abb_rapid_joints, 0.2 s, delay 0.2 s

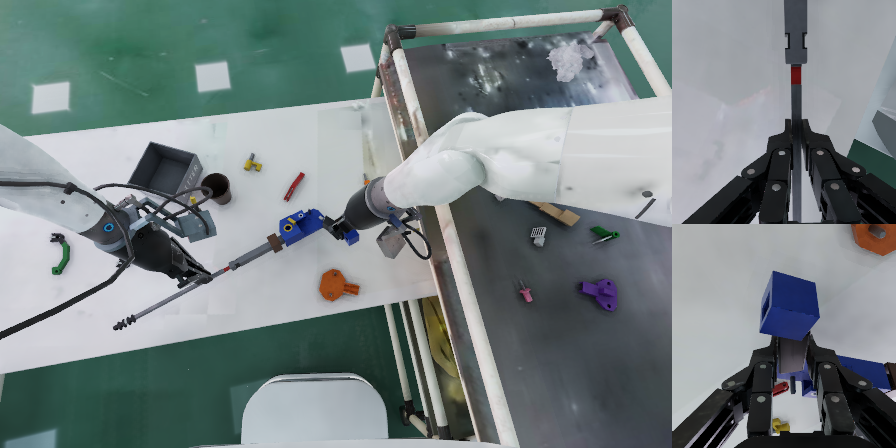R joints 99 -70 -112 74 76 39 103, 376 -41 76, 10 29 -95, -75 65 12, 23. L joints -83 45 80 -67 88 65 -45, 258 244 81, -15 -27 -95, -83 -48 27, 8. Camera 138 0 809, 32 -6 -95, -2 -100 5
T_ROB_R: MoveAbsJ [98.7,-70.3,-112.4,73.6,76.3,38.7,102.7], vmax, fine, tool0;
T_ROB_R: g_MoveTo 22.5;
T_ROB_L: MoveAbsJ [-82.7,45.4,79.7,-66.5,88.3,64.8,-44.8], vmax, fine, tool0;
T_ROB_L: g_MoveTo 7.9;

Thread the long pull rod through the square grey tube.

T_ROB_R: g_MoveTo 0.0;
T_ROB_L: MoveAbsJ [-83.4,47.2,79.9,-65.9,88.9,65.0,-46.2], vmax, fine, tool0;
T_ROB_L: g_MoveTo 0.0;
